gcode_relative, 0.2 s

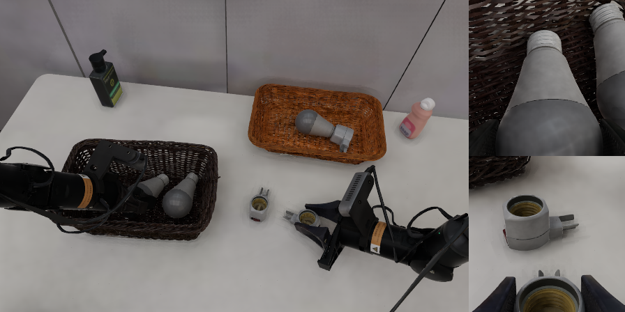R 303 -154 44, 36 84 -42, 92 -39 1, 39. L 291 177 61, 42 -40 -81, -33 -90 28, 59. Camera 0 -57 675, 56 8 -83, 15 -99 0

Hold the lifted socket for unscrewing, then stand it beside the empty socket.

T1 G91 G1 X-0.9 Y0.4 Z-5.3 A0.1 B0.2 C0.1 S35.9
T2 G91 G1 X0.3 Y2.5 Z-0.6 A0.7 B0.1 C0.0 S57.2
